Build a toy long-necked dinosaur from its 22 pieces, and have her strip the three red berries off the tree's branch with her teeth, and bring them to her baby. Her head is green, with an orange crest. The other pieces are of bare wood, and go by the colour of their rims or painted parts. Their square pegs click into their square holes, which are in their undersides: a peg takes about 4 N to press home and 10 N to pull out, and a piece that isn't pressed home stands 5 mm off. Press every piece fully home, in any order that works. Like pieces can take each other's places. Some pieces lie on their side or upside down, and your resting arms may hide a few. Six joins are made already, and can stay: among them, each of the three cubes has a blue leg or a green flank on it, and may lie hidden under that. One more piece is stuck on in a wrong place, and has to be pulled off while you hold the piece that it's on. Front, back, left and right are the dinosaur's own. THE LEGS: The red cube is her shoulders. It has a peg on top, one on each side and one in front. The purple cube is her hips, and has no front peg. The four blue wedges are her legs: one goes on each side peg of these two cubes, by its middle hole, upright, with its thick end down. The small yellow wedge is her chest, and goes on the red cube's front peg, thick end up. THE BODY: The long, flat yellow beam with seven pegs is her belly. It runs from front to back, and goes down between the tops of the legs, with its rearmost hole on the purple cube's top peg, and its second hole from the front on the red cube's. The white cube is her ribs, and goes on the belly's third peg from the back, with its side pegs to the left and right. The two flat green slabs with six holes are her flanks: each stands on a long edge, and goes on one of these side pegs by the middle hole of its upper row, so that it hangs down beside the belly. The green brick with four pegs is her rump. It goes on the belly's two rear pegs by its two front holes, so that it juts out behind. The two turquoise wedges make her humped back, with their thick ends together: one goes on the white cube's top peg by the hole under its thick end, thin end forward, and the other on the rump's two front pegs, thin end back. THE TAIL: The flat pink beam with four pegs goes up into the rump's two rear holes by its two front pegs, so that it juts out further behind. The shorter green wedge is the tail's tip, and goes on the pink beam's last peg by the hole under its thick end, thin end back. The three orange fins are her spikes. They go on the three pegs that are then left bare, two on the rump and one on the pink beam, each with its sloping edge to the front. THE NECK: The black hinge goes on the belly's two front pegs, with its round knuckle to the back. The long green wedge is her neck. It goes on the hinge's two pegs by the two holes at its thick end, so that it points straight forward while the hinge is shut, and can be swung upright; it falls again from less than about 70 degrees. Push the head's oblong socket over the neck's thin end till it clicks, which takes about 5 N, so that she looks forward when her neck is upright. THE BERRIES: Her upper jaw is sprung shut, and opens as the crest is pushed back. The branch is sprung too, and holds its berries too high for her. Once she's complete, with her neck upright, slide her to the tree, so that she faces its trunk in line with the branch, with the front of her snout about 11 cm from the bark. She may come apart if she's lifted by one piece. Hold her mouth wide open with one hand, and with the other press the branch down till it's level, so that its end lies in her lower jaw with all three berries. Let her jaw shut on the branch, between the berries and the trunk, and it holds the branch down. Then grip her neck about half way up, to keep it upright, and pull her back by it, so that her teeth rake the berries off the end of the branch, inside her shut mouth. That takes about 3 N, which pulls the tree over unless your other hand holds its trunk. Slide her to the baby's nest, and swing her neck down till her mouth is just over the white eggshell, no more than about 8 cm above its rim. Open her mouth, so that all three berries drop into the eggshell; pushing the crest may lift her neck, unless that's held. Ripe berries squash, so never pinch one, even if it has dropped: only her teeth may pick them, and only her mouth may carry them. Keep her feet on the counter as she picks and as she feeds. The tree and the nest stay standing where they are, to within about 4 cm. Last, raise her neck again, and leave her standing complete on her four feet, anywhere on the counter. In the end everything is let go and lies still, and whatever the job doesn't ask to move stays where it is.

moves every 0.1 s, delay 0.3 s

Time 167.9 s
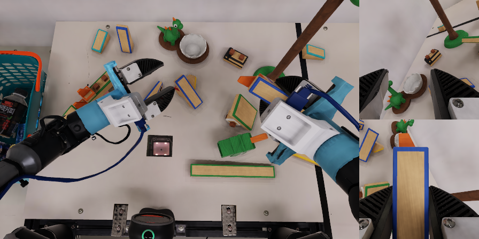C573 R541613298474562574542439567031 L495633314578518560539561431050

R475514502495480492490 L528497465495513488500
R473516502494478491490 L521497475496509491500
R473517502494478491490 L511496486498505494500
R475518502494478491490 L504495495499502496500
R477517502494478492490 L502495497499501497500
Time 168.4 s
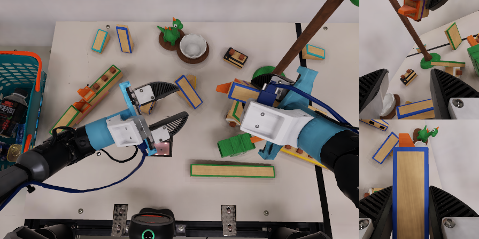C573 R533619300465570562518440578031 L505634299589512545533551421050

R483511499495484495490 L502495497499501497500
R485510498496485495490 L502495497499501497500
R487509499496486496490 L502495497500501497500
R487509499496486496490 L502495497500501497500
R489507498496489497490 L501495497
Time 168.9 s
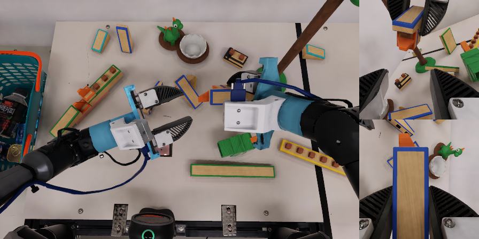C573 R525626302459578547490445583031 L505634298589511544533550420050

R491505497496490498490 L502495497
R492505497496491498490 L502495497
R492505497496490498490 L501495497
R492506497496490498490 L501495497
R491506497496490498490 L502495497
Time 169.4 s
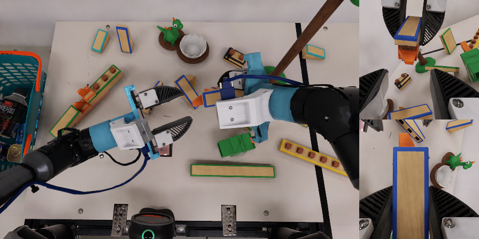C573 R522629303457582538477449583031 L505634298589511544533550420050

R493504497497492499490 L502495497
R495501496498495499490 L501495497
R497499495498497500490 L501495497
R497499495 L501495497
R498500495 L502495497
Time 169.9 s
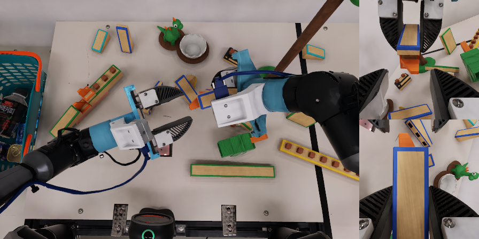C573 R520631304456584532467452581031 L505634298589511544533550420050

R498500495 L502495497
R498500495 L501496498
R498499495 L501497498
R498499495 L501497498
R498499496 L501497498
